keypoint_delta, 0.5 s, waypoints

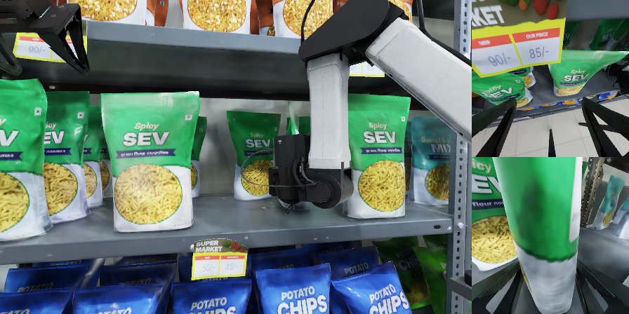R 156 78 582, 29 4 96, 96 -2 -29, 70. L -266 -122 310, 1 54 84, 100 1 -2, 97. Camera 156, 0 3 100, 100 0 0

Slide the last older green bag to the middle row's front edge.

R492478411429515481425514536 L499500500507500499498501500
